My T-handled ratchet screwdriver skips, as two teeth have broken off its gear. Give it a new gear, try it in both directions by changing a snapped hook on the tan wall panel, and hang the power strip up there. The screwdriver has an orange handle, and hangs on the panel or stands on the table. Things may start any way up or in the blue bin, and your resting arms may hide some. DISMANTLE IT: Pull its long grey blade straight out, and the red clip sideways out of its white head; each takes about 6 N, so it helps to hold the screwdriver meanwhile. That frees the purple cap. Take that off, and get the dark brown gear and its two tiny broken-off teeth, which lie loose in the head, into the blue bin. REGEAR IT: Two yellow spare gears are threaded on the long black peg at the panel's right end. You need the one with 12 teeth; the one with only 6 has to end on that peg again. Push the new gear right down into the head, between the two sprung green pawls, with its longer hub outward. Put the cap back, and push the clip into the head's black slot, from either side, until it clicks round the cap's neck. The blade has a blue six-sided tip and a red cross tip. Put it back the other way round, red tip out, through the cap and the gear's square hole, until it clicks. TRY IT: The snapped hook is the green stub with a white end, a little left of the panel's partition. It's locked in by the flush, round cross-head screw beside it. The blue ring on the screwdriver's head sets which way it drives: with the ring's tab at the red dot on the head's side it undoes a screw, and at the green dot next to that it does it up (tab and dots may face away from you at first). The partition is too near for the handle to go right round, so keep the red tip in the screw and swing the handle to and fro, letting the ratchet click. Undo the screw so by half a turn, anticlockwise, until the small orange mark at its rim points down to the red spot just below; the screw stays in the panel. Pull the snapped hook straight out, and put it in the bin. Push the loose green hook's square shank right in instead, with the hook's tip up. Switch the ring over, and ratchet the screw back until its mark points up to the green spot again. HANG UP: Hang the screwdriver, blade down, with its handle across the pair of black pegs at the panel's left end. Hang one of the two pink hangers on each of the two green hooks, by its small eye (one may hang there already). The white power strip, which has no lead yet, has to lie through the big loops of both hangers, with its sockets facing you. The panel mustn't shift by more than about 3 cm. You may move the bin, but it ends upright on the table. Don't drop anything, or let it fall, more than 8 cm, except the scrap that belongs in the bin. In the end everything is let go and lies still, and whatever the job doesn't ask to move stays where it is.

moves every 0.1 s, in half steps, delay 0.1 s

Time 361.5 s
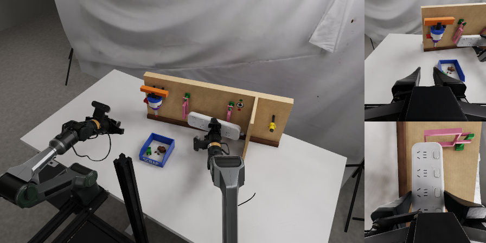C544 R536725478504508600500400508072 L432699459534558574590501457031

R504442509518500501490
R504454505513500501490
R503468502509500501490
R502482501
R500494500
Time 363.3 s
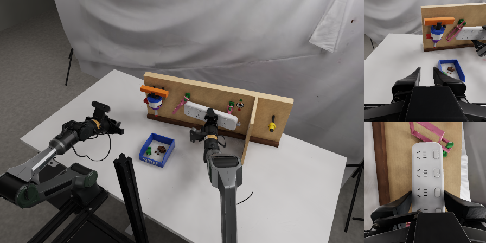C544 R531715484503498600499400498072 L432699459534558574590501457031

R465522516493500500490
R462520517495500501490
R459520518
R459518518
R460518516494502499490
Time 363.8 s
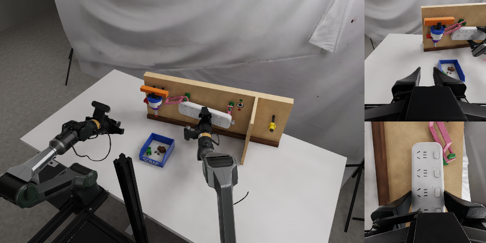C544 R524715487503498600500400498072 L432699459534558574590501457031

R463518515494502499490
R472518511
R478518510
R479516508
R480518509
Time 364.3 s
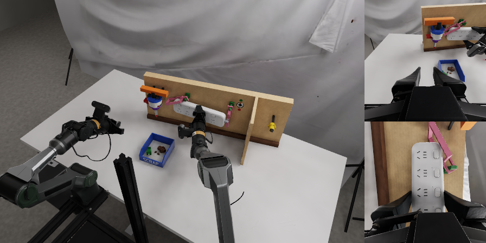C544 R519715489504499600499400499072 L432699459534558574590501457031

R479516508
R476516509
R476516509
R481516505
R486518503
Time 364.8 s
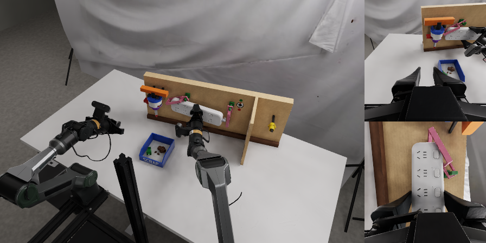C544 R516715491504499600499400499072 L432699459534558574590501457031

R492518502
R493516500
R493516500
R493516500
R493514500
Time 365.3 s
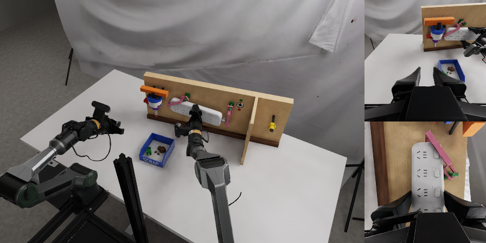C544 R516716491504500600499400500072 L432699459534558574590501457031

R495510501
R497506501
R498504499
hold
hold
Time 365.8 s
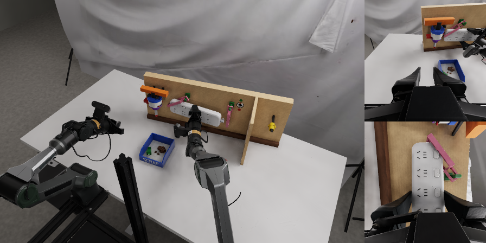C544 R515717491504501600499400501072 L432699459534558574590501457031

R508502495
R514502492
R521502489
R523498488
R529488487
R531482488506502501490
R531480488506502501490
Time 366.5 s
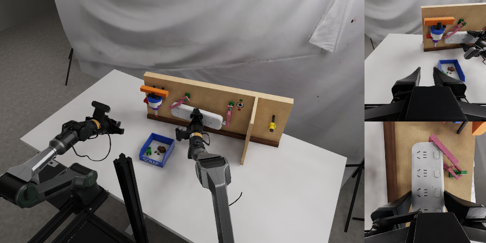C544 R518721489503504600499400504072 L432699459534558574590501457031

R529480487506502501490
R529482487506502501490
R529482487506500501490
R529484487
R530484485
